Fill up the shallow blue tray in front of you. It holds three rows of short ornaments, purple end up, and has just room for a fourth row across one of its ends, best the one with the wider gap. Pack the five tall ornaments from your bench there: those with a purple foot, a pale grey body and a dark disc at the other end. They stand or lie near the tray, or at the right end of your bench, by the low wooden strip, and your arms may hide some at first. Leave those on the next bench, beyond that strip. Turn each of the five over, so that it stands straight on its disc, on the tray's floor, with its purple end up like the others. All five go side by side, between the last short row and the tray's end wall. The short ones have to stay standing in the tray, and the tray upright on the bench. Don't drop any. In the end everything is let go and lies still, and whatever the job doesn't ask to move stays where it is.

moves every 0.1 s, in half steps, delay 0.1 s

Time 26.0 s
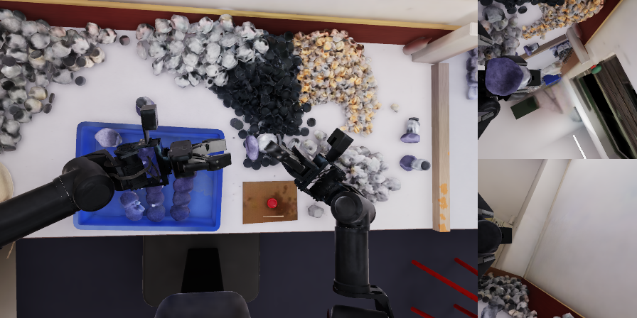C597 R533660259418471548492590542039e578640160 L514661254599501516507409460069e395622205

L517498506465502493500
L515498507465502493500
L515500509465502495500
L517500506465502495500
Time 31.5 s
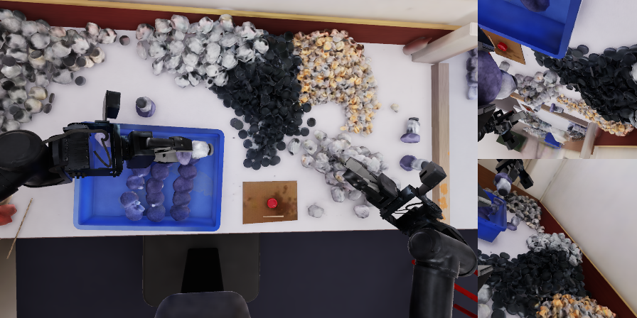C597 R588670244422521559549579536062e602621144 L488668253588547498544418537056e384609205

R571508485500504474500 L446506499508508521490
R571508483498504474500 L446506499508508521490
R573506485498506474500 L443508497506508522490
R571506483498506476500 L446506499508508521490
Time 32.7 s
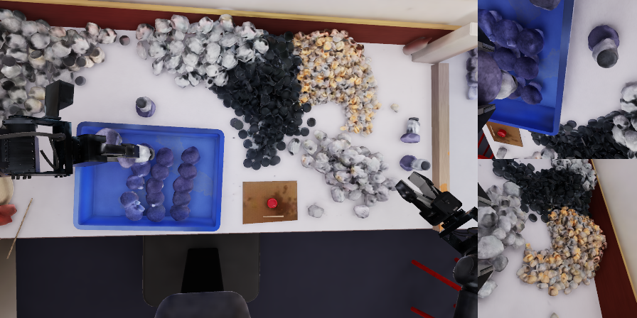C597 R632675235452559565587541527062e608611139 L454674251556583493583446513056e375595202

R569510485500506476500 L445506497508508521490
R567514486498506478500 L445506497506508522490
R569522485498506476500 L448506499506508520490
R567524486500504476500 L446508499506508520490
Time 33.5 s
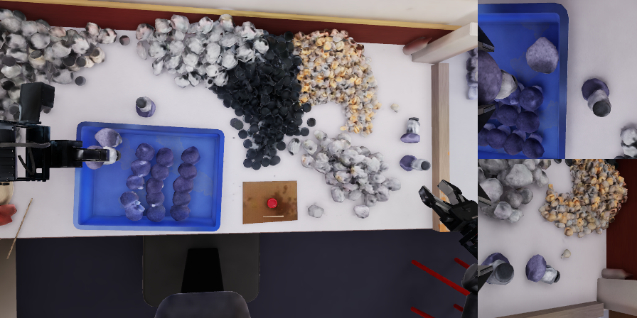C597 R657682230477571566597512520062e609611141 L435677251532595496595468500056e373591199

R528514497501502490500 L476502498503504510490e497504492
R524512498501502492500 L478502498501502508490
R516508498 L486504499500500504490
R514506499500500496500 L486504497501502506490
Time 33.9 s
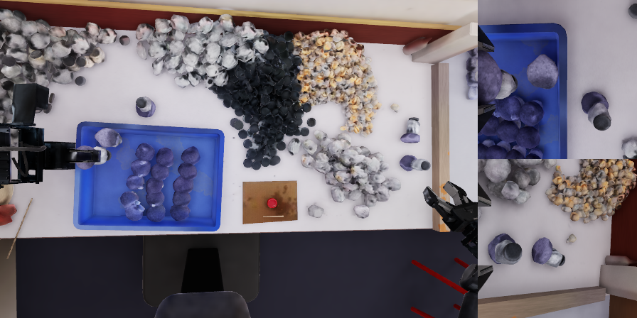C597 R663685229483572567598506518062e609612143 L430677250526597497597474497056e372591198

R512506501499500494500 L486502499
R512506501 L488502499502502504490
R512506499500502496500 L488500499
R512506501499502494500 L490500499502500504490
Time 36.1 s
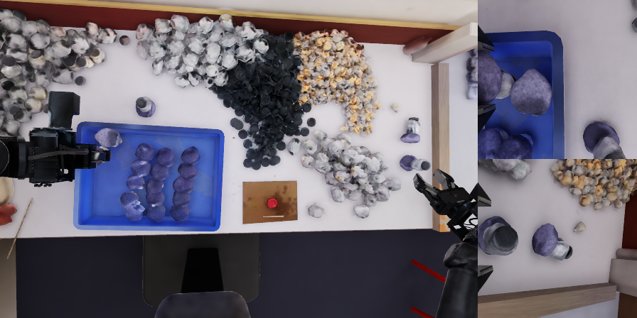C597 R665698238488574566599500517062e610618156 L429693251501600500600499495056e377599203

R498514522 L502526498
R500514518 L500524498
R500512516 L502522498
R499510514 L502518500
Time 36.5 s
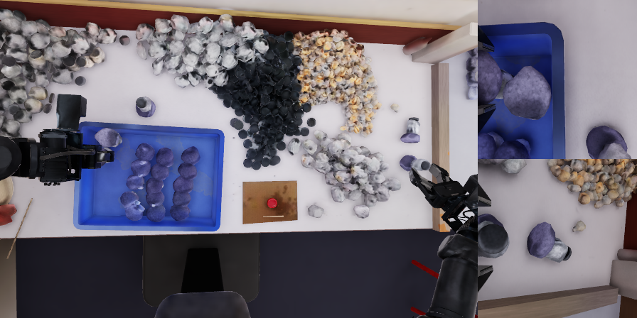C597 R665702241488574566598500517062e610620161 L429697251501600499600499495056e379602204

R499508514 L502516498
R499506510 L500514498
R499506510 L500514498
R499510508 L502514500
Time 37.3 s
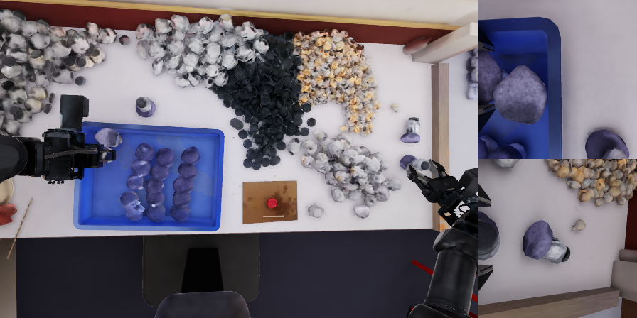C597 R665705244488574567599500517062e609621166 L429701251501600500600499495056e380603204

L502508496
L502508496
L502508496
L502508496
L502508496
L502508496
L502508496
L502508496
L502508496
R500500500500500500493 L502504496
R500500500500500500493 L500502498
R500500500500500500486 L500502498500502502514
R500500500500500500486 L500502498500502502510
R500500500500500500486 L502502500500502500506
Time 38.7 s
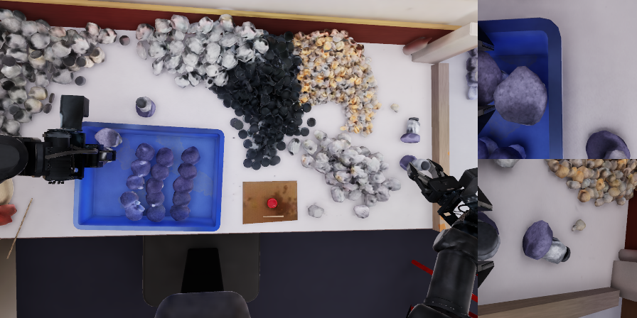C597 R665705244488574567599500517050e609621166 L429701251500600500600500495061e380603204

R500500500500500500486
R500500500500500500486
R500500500500500500486
R500500500500500500493
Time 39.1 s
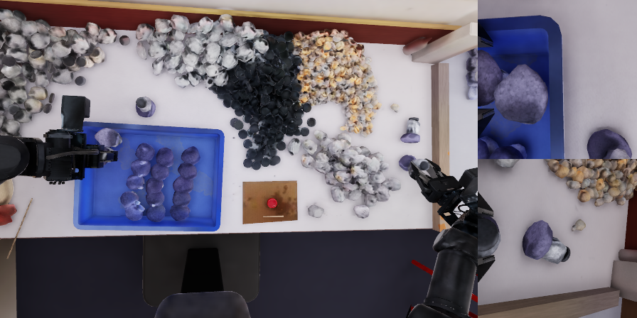C597 R665705244488574567599500517041e609621166 L429701251500600500600500494065e380603205

R500500500500500500493
R500486500500500500493 L500490500
R500472500 L500478500
R504446496 L504456500
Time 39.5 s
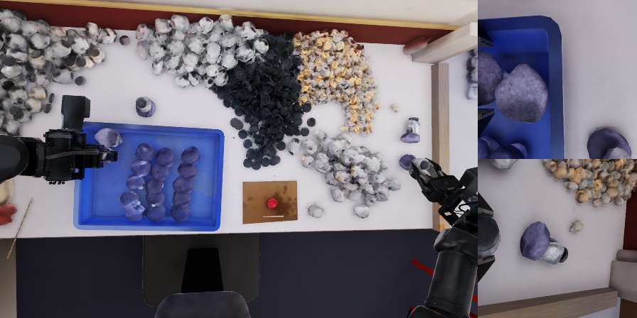C597 R664703245488573567599501517041e610620164 L429700251500600499600500494065e380603204

R504424496 L506438499500498496500
R494412497500498502490 L522434502501496486504
R482414496499498506490 L535438505502496480500
R461434496497498510490 L543450506502496478506
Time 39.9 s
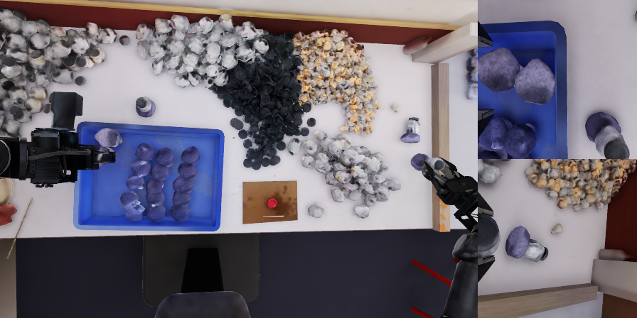C597 R663688246487573567599503516041e611616155 L433689250507600499600493496067e377599203

R448450501495498515490 L545462506500494476500
R444462499496498518490 L543468504500494476500
R440468504498498518490 L538468502500494478500
R436476504496500520490 L538470500500494478500
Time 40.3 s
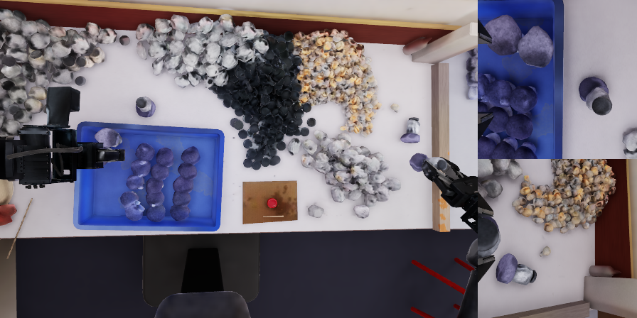C597 R652678246477572565597515517041e612613149 L442681251524597499597476499071e376596202

R432480504496498522490 L540470500500496478500
R458486504499498512490 L524482500499498488500
R456492504497500514490 L524484500499496488500
R440492504496500520490 L536480501498494480500
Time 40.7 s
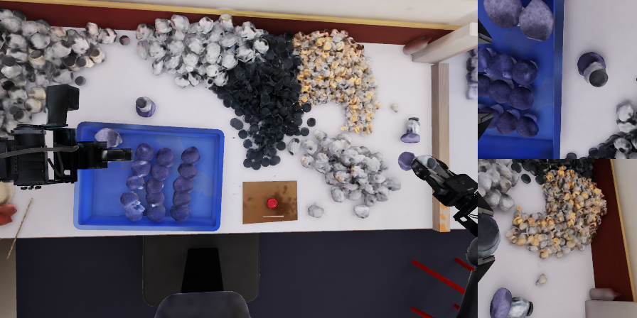C597 R640674247468570563594529517041e611613148 L449676251537593500593463502071e375596201

R431488509496498522490 L540478500500496476500
R455492508497500514490e488518505 L522486500501498486500
R455492508499500514490e484520506 L522492500499496488500
R435488512498500522490 L536490501498494480500
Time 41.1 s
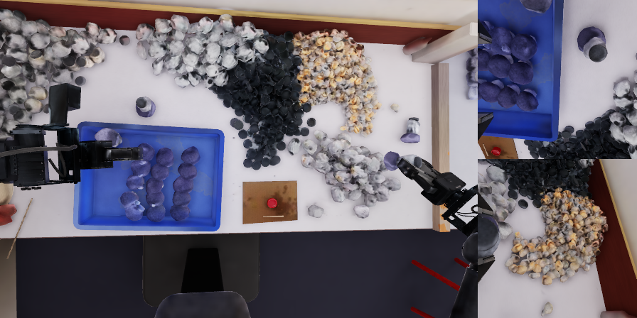C597 R630673248460568561590540515041e609615148 L456672252548588501588452503071e375596200

R429488511498500524490 L542490498498496478500
R455492508499500514490 L526494498499498486500
R452494507497500514490 L526496502499496486500
R437490510498498520490 L534494503500494480500
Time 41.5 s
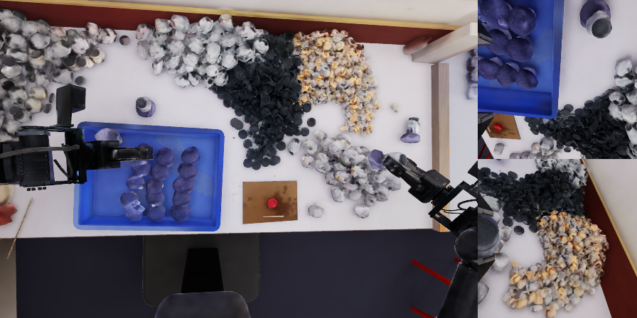C597 R617671249449562560583554514041e607619149 L463670252560580502580440506071e375598200

R427488511498498522490 L540494500500496478500
R455492508497500514490 L526498498499498486500e508520495
R455492508500500516490 L526498500499496486500e508522495
R439490510498500520490 L534494501498494480500
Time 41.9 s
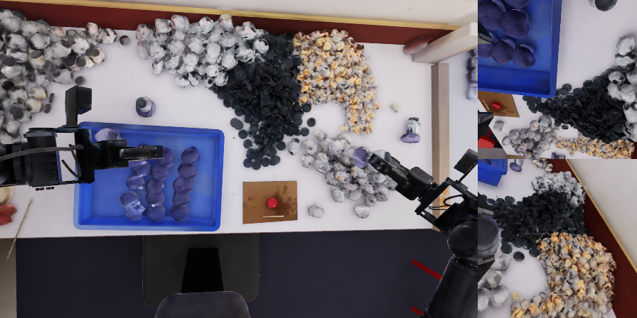C597 R605670251441556558575565513041e604623151 L470668252570571503571430508071e377601200

R427490511496500524490 L540494500498496478500
R453490511500500516490 L524498502499498488500
R453492511499500514490 L526498502499496488500
R438490508496500520490 L536494503500494480500
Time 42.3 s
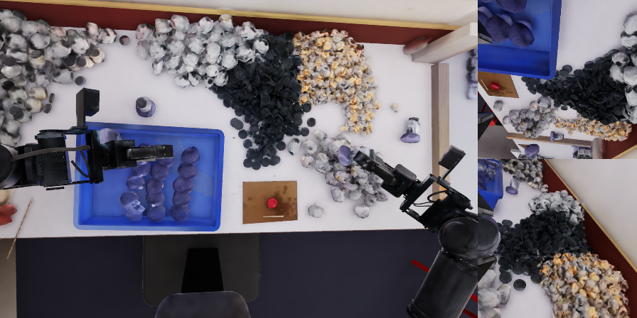C597 R593668252434549557565575511041e599627153 L477667253578562505561422511071e378604200

R427488511496498524490 L540494498498496478500
R455492510500500516490e492506505 L524498498497498486500
R453490511500500516490e494504501 L526498502499496486500
R444498503496500518490 L534494503500494480500
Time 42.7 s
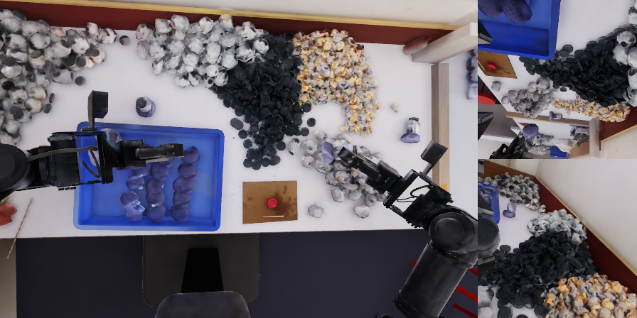C597 R581666254428540556554584510041e595631156 L484666253586551507550414513071e380608200

R428494505496500524490 L540494498498496478500
R452492507498500516490 L524498500499498486500
R453492509498500516490e494504501 L526498502499496486500
R439490512498500520490e492504499 L534494503498494482500
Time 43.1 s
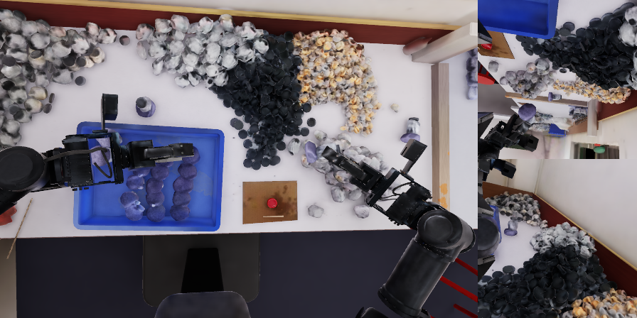C597 R569664255423531555542591508041e589635157 L491664253592539509538408514071e383612200

R430500503494498523490 L542494498498496478500
R454498502496500516490 L526498498499498486500
R454494506498500516490 L526500500499496486500
R441490510498502520490e491504495 L534496503500494480500
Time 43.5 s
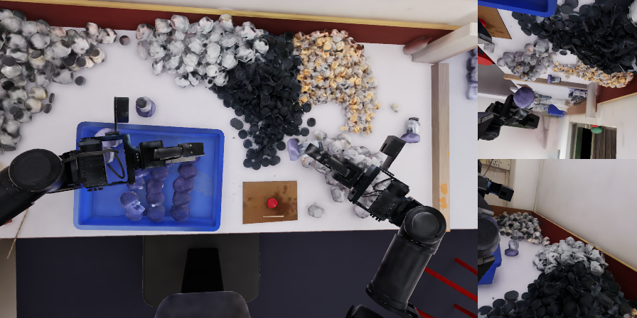C597 R558663256419522554529595505041e586637158 L498662254596527511525404515071e387616200

R427490509496500524490e491502493 L540496498498496478500
R453508496493498515490 L526498500497498486500
R460502500495500515490 L522500500499498490500e519524492
R458496504497500514490e502498496 L524496500499496488500e521524492
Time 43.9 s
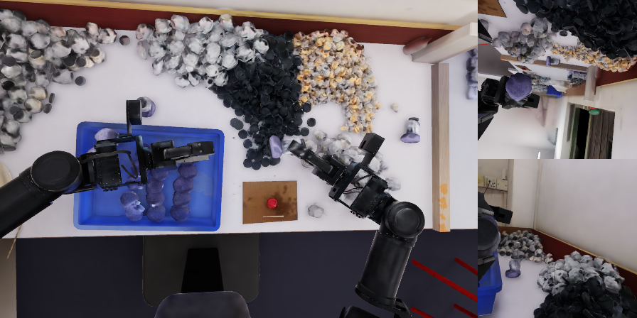C597 R547661258417512554516599503041e583638158 L504661254598515513512402516071e391621200

R454494506497500514490e510494495 L524496498497496486500
R466504497495498511490 L518500500499498488500
R472504497497498508490 L514502501499498492500
R480500502499500508490 L510500499499498494500
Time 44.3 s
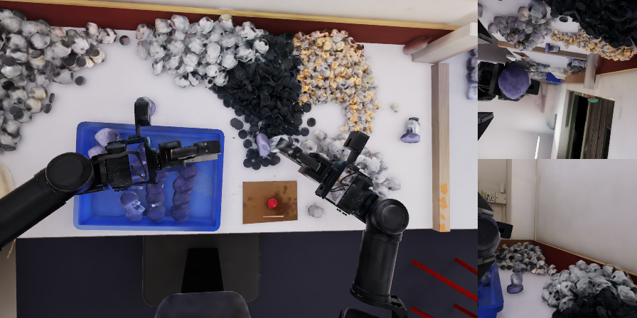C597 R539660259416505554507600502041e583638157 L509660254599506515503401516071e395625199

R484496504499502506490e508496497 L508500499
R486498503499502506490e512494497 L508502499500500496500
R484506496 L508502499500500496500
R484502498498498504490 L508502499498498496500
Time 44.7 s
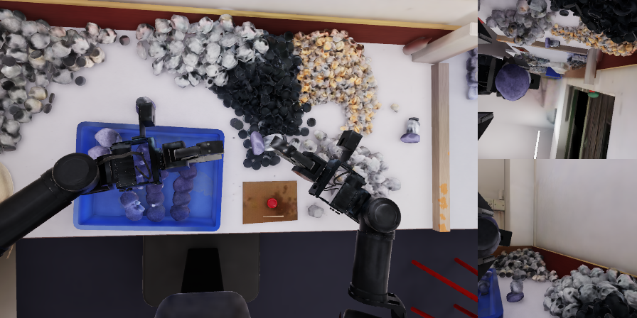C597 R535659259416502554503600501041e583638157 L511660254599502516500401516071e396626199

R486500499499500506490 L508498499500498496500
R490500501 L506500497
R496498502
Re510496501
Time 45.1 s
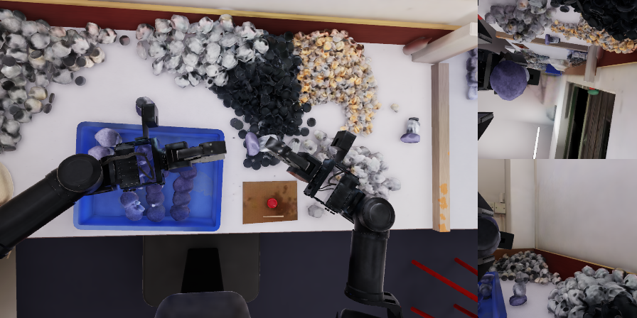C597 R533660259416500554500600500041e582639157 L512659254599500516498401516071e397627199

Re510496501
hold
hold
hold
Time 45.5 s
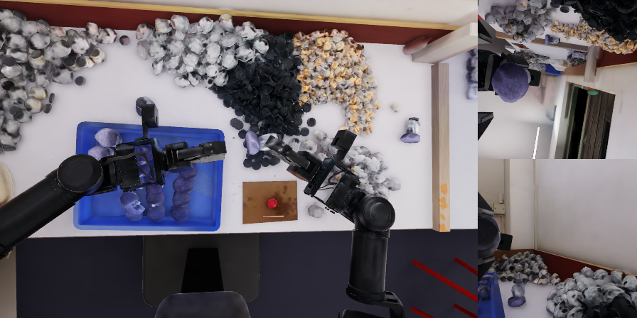C597 R533659260416500554500600501041e583638157 L512660254599501517498401516071e398627199

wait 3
L511498505
L523496510
L538494516
L540494518500500498500
L538492516
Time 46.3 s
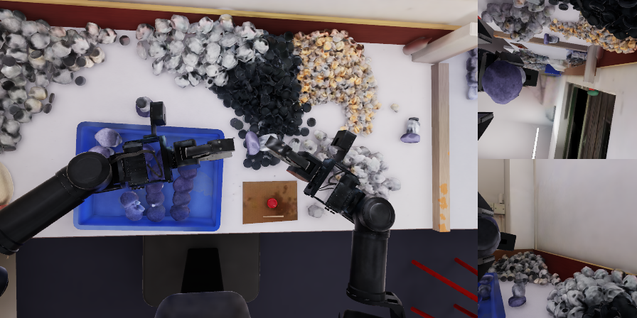C597 R533659260416500554500600500041e583638157 L517659256599500517498401516071e401629201

L519496510
L517496506
L519500508
L521498506
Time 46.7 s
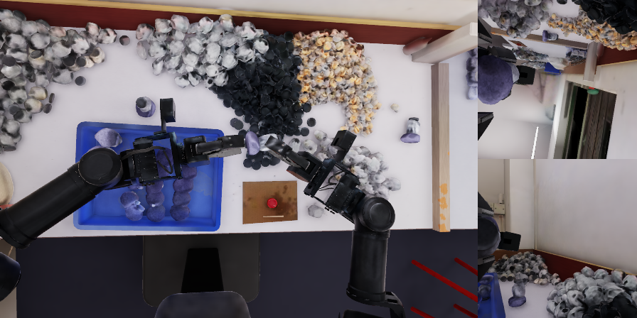C597 R533659260416500554500600500041e583638157 L522659258599500517497401517071e405630203

L515498507
L515498505
L511498505
L511500505
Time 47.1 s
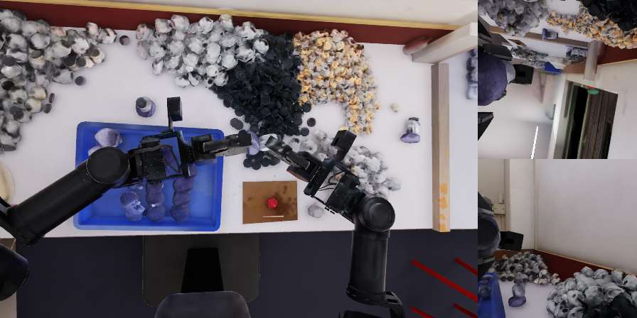C597 R533659260416500554500600500041e583638157 L526658258599500517497401517071e408631204

L513500505
L510498503
L504500502500500500493
L500500504500500500493
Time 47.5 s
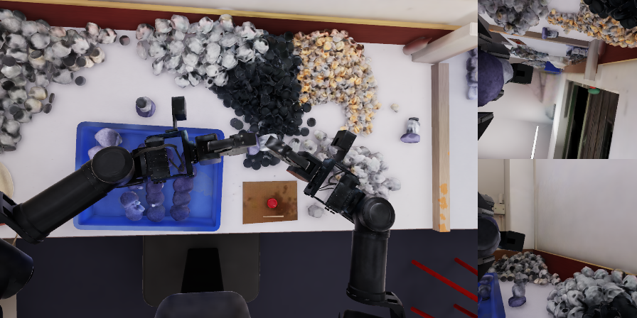C597 R533659260416500554500600500041e583638157 L528658259599499517497401517071e409632205

L498500502500500500486
L498498502500500500486
L500500502500500500486
L500500502500500500486
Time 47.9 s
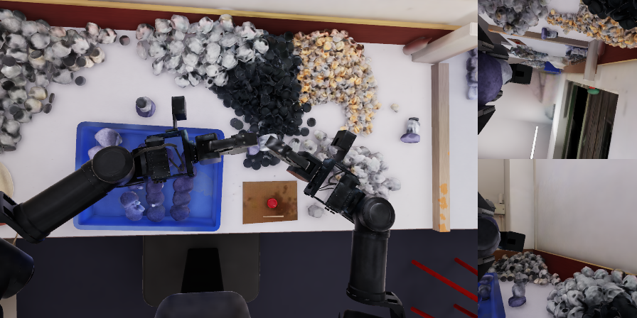C597 R533659260416500554500600500041e583638157 L528658259599499517497401517058e410632205

L500500500500500500493
L498500500500500500493
L500500500500500500493
hold
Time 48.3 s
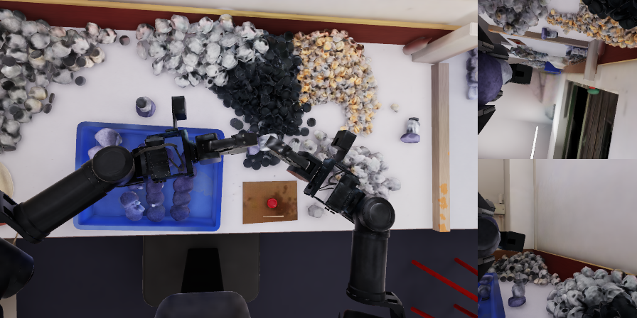C597 R533659260416500554500600500041e583638157 L528658259599499517497401517058e410632205

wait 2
R500500500500500500522
R500500500500500500522
R500502500500500500517
R500502500500500500505
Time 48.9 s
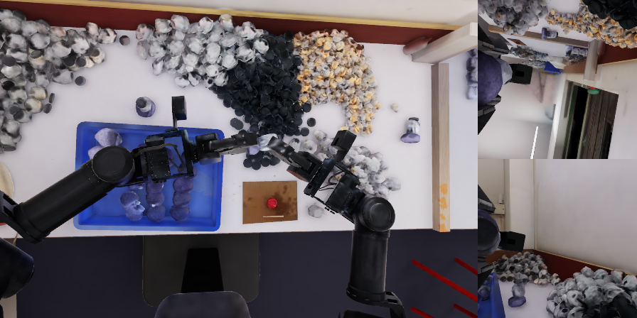C597 R533659260416499554500600501059e583638157 L528658259599499517497401517058e410632205

R500500500
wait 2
R513500491 L494500499
R528500481 L488500499
R552504475499500494500 L476500496500500502490
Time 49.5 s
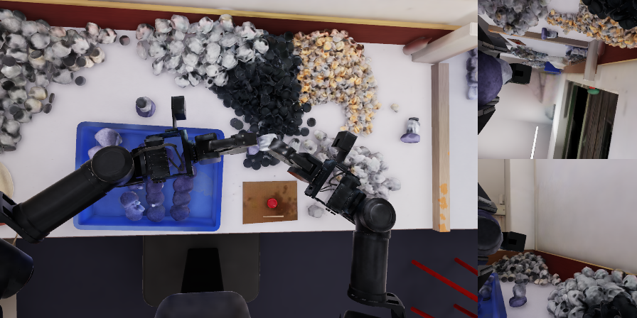C597 R534659258416499554499600500062e584637156 L527659259599500517497401517058e409631205

R564508474497500490500 L467500493500500504490
R558506480497500490500 L471502495
R560510492496500482500 L465506491499502508490
R568516500496500474500 L453508488499504514490
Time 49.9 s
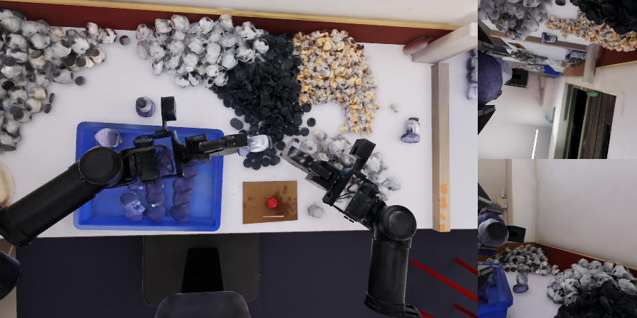C597 R546661254416506554506600499062e590633154 L522659258599503516500401516058e404629203

R560512502498500476500 L455506492501504514490
R559514504498500474500 L453506490502504516490
R565516506495500470500 L445508489502504522490
R559510508496500476500 L451508493502504520490
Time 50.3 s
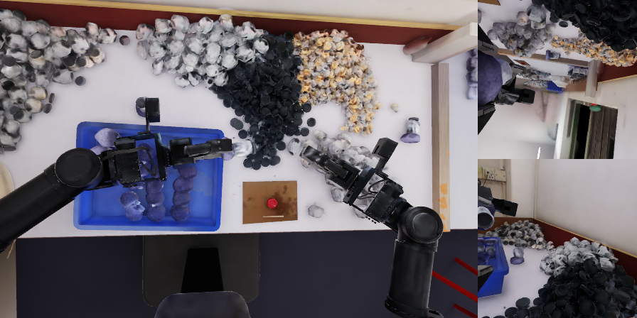C597 R558664255419523553525597496062e597629155 L512661255598515513513402516058e396625202

R559510508498500474500 L453504490502504518490
R567512508497500468500e543464506 L445506487502506522490
R557504509498500474500e539466504 L451506493502504518490
R557508505496500474500 L453506494502504518490e475478488
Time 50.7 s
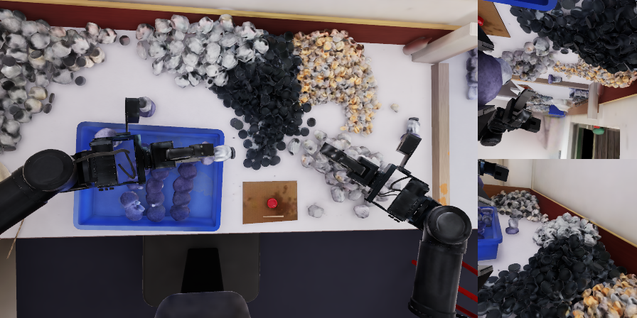C597 R571667256425540553543590494062e605623156 L501664253595530510528405514058e389618200

R565510508495500470500 L447510487500506524490
R559506508498500476500 L453506492500502518490
R557506509498500476500 L453506490502504518490
R565508508495500470500 L445510487502506522490
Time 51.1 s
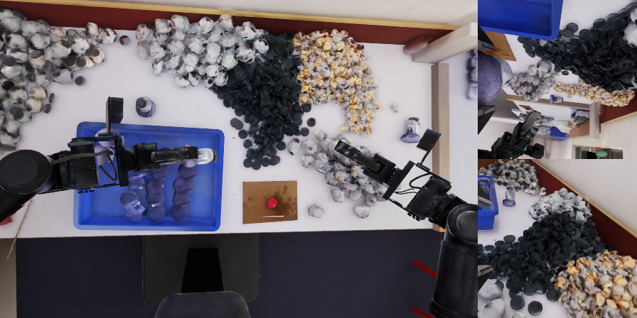C597 R582669257434555551559580491062e610618158 L491666251590543507542410513058e383613198

R557504509496502474500 L451506493502504518490
R557504509498500476500 L453506492502504520490
R567508508495500470500e527466511 L445508487502506524490
R557502511498500476500e523470512 L453504490502504518490
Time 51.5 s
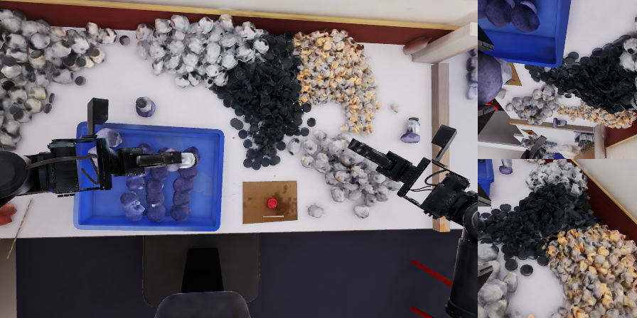C597 R595671259446569549574566488062e614614160 L480668248582557504556418510058e379607197

R557506507496500476500 L453506492502504518490
R567512506495500470500 L445510487500506522490
R555506509498500474500 L453506490500504518490
R553504509498500476500 L455506490502504520490
